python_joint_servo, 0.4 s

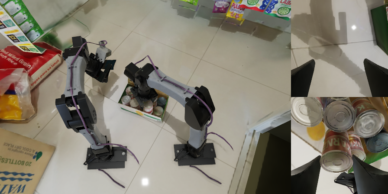R joints 46 104 92 -71 3 17, 228 10 132, 12 5 -99, 48 -88 2, 53. L joints 9 99 96 -66 21 44, 371 252 188, 38 -30 -87, -62 -79 0, 83. Camera -158 19 900, 48 0 -88, -3 -100 -2
right.servo_j([0.802, 1.815, 1.607, -1.244, 0.050, 0.299])
right.gripper.move(0.053)
left.servo_j([0.160, 1.729, 1.676, -1.159, 0.367, 0.760])
left.gripper.move(0.083)

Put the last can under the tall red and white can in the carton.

right.servo_j([0.792, 1.795, 1.506, -1.150, 0.050, 0.289])
right.gripper.move(0.039)
left.gripper.move(0.082)
